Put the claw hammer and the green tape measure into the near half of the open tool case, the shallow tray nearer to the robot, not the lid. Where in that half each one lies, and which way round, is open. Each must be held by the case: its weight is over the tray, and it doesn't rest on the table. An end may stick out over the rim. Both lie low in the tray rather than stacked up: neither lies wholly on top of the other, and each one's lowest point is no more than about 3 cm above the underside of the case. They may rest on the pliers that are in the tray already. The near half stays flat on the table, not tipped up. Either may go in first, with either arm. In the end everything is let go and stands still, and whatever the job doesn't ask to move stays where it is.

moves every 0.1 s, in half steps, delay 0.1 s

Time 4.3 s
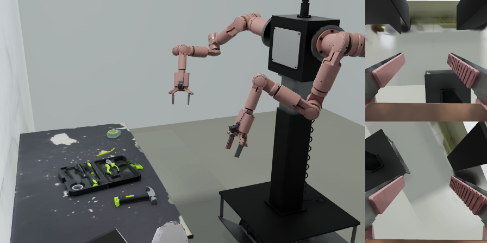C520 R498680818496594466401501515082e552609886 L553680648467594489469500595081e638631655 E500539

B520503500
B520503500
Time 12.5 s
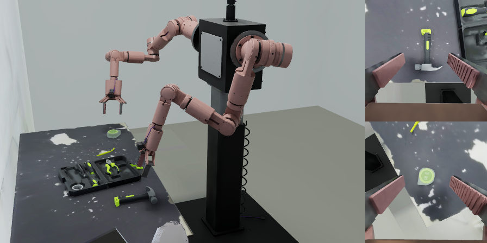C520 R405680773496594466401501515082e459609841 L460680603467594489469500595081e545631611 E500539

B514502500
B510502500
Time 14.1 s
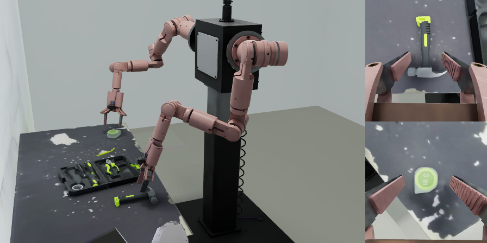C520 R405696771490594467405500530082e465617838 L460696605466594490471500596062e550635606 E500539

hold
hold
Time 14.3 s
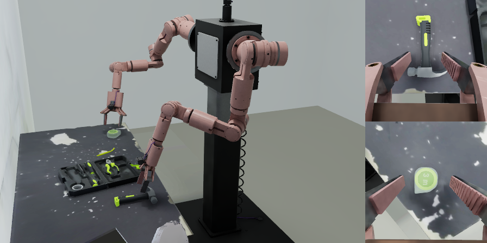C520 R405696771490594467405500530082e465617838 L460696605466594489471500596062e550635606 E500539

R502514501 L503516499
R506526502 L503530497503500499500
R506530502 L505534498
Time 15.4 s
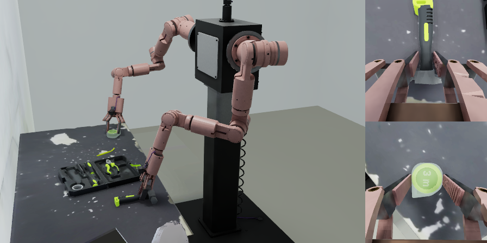C520 R405704771490594466405501530060e467620836 L461705604467594490471499596030e552636605 E500539

R500500500500500500460 L500500500500500500470
L500500500500500500470
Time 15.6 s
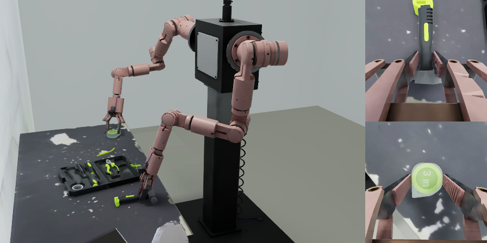C520 R405704771490594466405501530060e467620836 L461705604467594490471499596030e552636605 E500539

L500500500
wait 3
R500480494 L498482506
R502460488 L496464509
R505434470499498502490 L488436521500502500490
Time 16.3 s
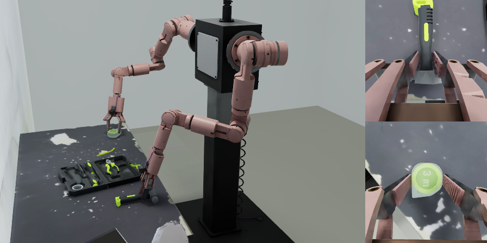C520 R406702771490594467405501531060e467620836 L461704605468594490470500595030e552635605 E500539

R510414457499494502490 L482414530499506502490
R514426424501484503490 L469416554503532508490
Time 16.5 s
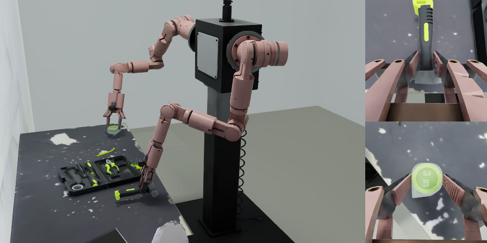C520 R407694767491594466405501530057e465618836 L460696607468594490471500596030e549635607 E500539

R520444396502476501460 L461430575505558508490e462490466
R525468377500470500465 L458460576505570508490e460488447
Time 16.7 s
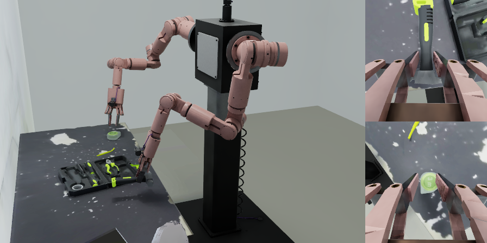C520 R409687759493594467403501523027e460617832 L457688614464593498487498599030e546634606 E500539

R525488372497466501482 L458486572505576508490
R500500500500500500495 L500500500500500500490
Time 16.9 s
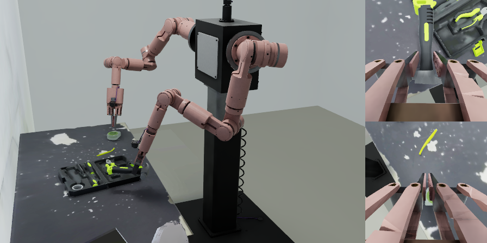C520 R412684746496594466401500512002e455618825 L452685623463592511516495599030e542633601 E500539

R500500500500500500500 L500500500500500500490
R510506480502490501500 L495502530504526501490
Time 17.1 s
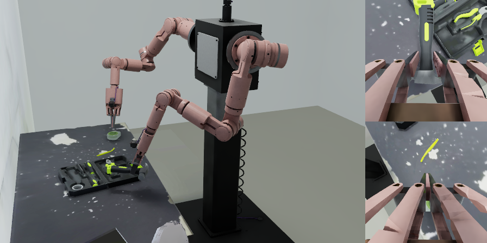C520 R412684744497594466401500511000e454619822 L452685622463592510516495599030e541632599 E500539

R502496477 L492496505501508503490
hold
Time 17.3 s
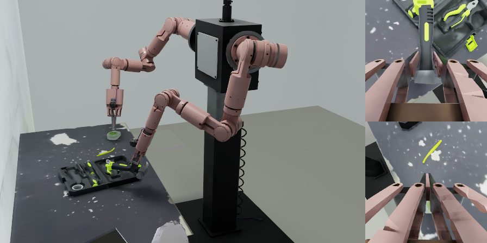C520 R413684742497593465400500508000e454619821 L451685626463592515525494597030e540632598 E500539

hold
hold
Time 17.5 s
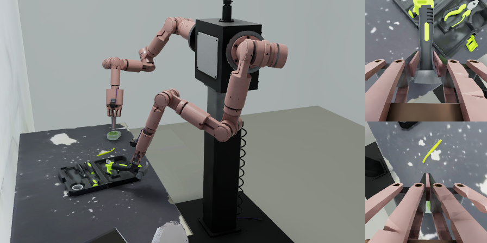C520 R413684742497594465400500508000e454619821 L451685626463592515525494597030e540632598 E500539

R496500516500502500540
R492500533500502500540
R485500558501506498540
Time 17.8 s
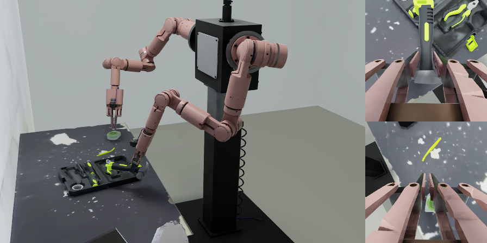C520 R412684744497594465400500509017e454618823 L451685625463592515525494597030e540632598 E500539

R478500577501508498540
R477514583500508500540
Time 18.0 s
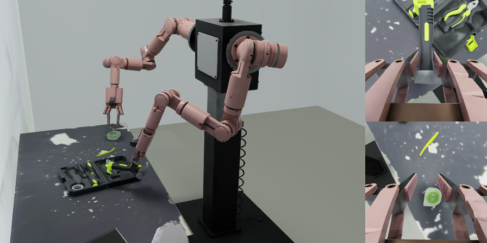C520 R410684751497594465401501511046e455617827 L451685625463592515525494597030e540632598 E500539

R480528582500508500529
R489542558503506499512
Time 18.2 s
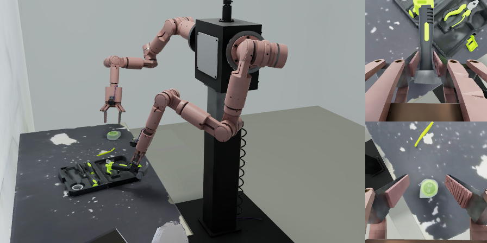C520 R408686759495593465401500514074e457616833 L451685625463592515525494597030e540632598 E500539

R493550529
R498540510
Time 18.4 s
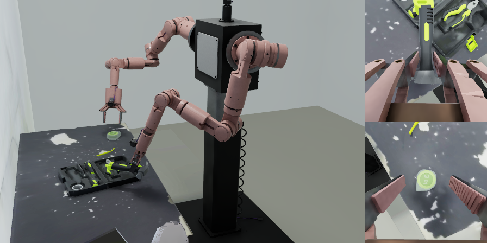C520 R406690765495594466401500516081e460616835 L451685626463592515525494597030e540632598 E500539

R500526504
R502512501
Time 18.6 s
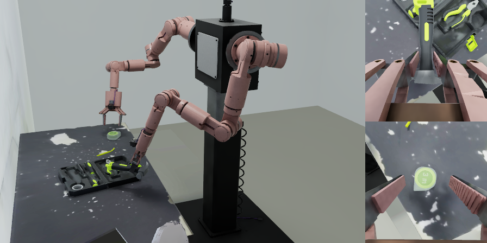C520 R406694765495594466401500516081e461617834 L451685626463592515525494597030e540632598 E500539

R502504501
hold
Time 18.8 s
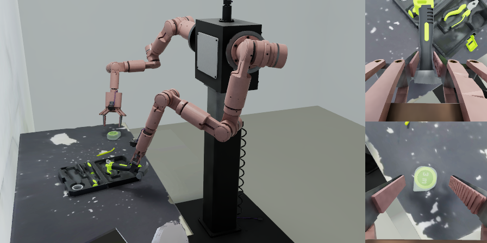C520 R406695765495594466401500516081e461617834 L451685626463592515525494597030e540632598 E500539

hold
R503514497497508501500
R506530496497514501500
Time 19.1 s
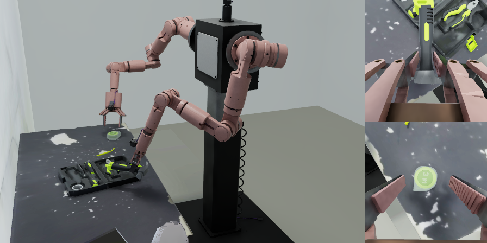C520 R406696765494594466401500517081e462618834 L451685626463592515525494597030e540632598 E500539

R507534498500510500500
R504530500500506500500
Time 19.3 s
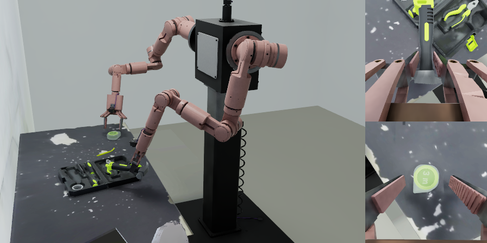C520 R407699765492594465402500522081e464619834 L451685626463592515525494597030e540632598 E500539

R503526499
R503524499
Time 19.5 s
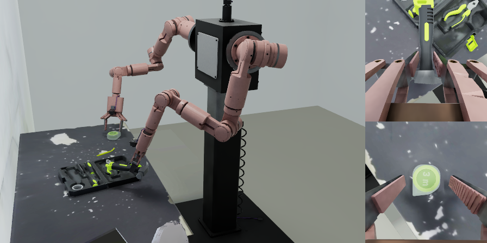C520 R407702765491593465403500524081e465620833 L451685626463592515525494597030e540632598 E500539

R501512498500500500460
R500502500500500500460
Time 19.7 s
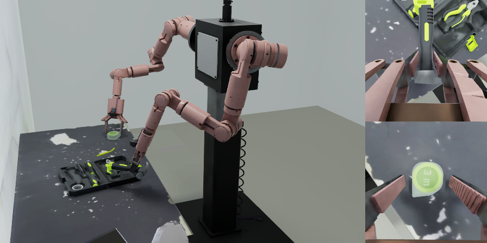C520 R407704765492594466403500524076e466621832 L451685626463592515525494597030e540632598 E500539

R500500500500500500460
R500500500500500500460
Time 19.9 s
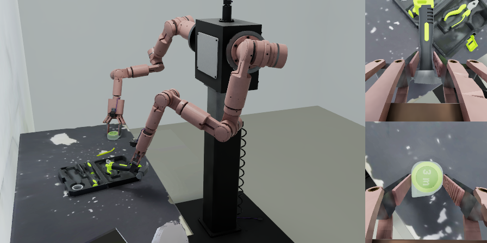C520 R407704765492594466403500524060e466621832 L451685626463592515525494597030e540632598 E500539

R500500500500500500460
R500500500500500500460
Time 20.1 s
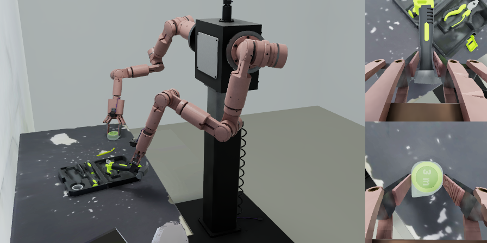C520 R407704765492594466403500524060e466621832 L451685626463592515525494597030e540632598 E500539

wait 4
R502482494 L496500511500512500490
R502464490 L489500524502524501490
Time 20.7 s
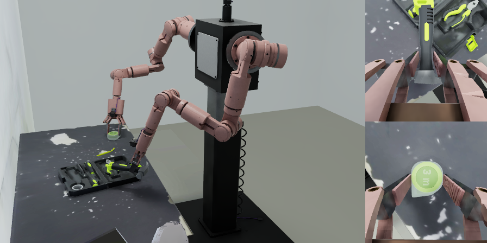C520 R408704765492594466403500524060e466621832 L451685626463592515526494596030e540632597 E500539

R503438475 L477498538506540502490
R508418462500496500490 L470498551505552504490
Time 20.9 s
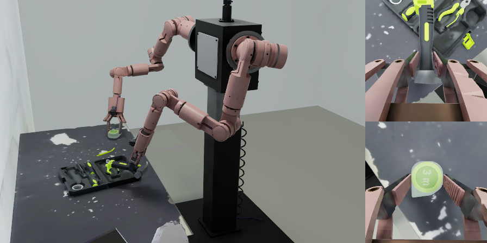C520 R408700764492594466403501524060e465620833 L450685629465591521538493592030e537631595 E500539

R513424430500486500490 L466506558505556504490
R519438404499478502490 L466514562507558503490
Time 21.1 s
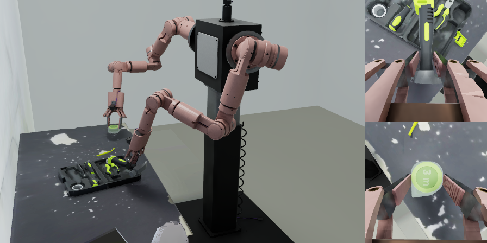C520 R410691759494594466402501522060e461619831 L447686636469590530556492582030e532627592 E500539

R521464386497472501490 L468524550506538500490
R524486379498468499490 L473532537502518501490
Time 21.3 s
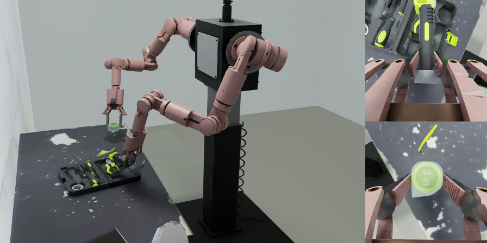C520 R412686748496594465401501513060e456619825 L443688642475589538571490570030e526623591 E500539

R527494376500468500490 L485528524502510501490
R526496373499468502490 L493520514
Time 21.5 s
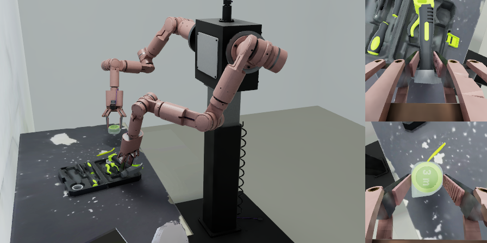C520 R415685735501594465400501501060e452620815 L441692645477589540575490565030e522621592 E500539

R528496374497468501490 L496510505
R530496374498468499490
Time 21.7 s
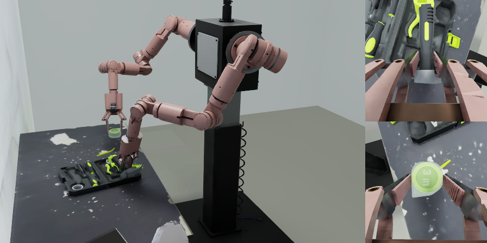C520 R417685722504594465401500488060e450619803 L441694646478589540575489565030e521620593 E500539

R529496376500468500490
R529496376498468499490
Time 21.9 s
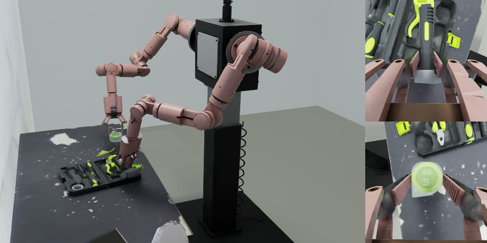C520 R420685710509594466403500477060e448618792 L441694646478589540575489565030e521620593 E500539

R525508392498474499490
R521522410500480500490
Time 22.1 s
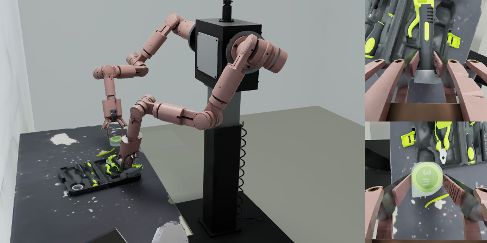C520 R423685698512593467406500466060e447615780 L441694646478589540575489565030e521620593 E500539

R519534432500488500490
R515540448
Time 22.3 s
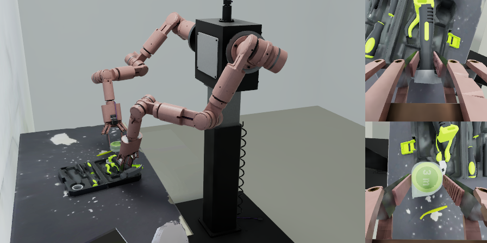C520 R424688689514593467408500460060e448612771 L441694646478589540575489565030e521620593 E500539

R509534469
R510524485501498498490
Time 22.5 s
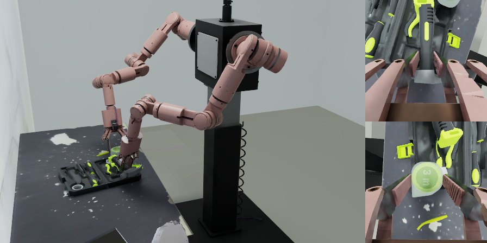C520 R426693685515593468409500459060e449611766 L441694646478589540575489565030e521620593 E500539

R504510491
R501502496
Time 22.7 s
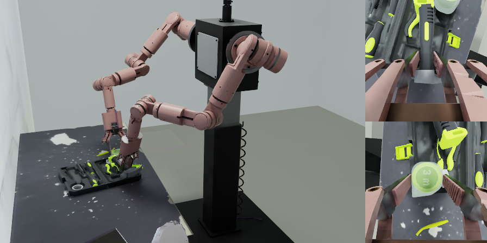C520 R426695683515593468409501458060e450610764 L441694646478589540575489565030e521620593 E500539

R500500500
hold
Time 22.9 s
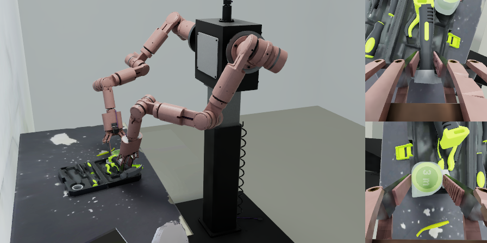C520 R426695683516593468409501458060e450610763 L441694646478589540575489565030e521620593 E500539

hold
R501508498 L498502510
R500516496 L494506521500498500490
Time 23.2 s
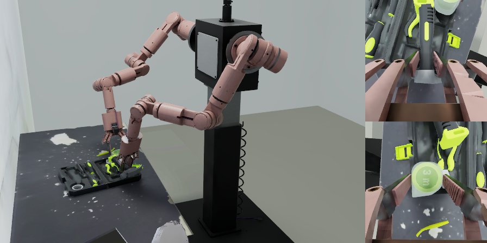C520 R426695683515593468409501458060e450610763 L441694647478589540575489565030e521620594 E500539

R501516496 L490506526
R501514498500502500490 L490506526
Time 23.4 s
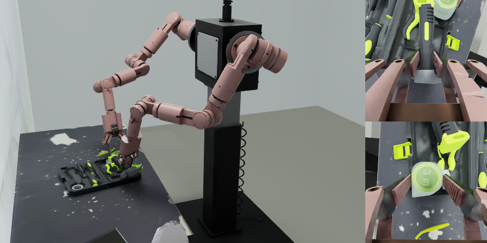C520 R426697682515593468409501458060e450610762 L440694649478589541575489565030e520619595 E500539

R500516500 L492506522499498502490
R500516500 L494510521
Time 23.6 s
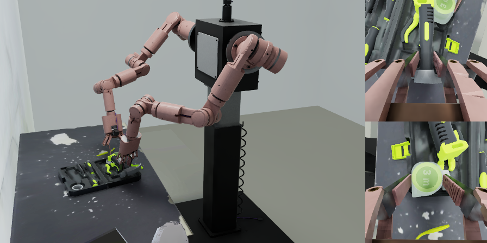C520 R426698682515593467409500459060e450610762 L439695652477589540575490565030e519619597 E500539

R500514500 L496514516
R502512501 L499512508
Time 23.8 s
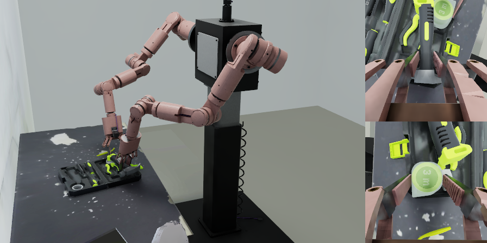C520 R426700682515593468409500459060e451610761 L438696654476588540575490566030e519618599 E500539

R502508501 L499512504
L499512502
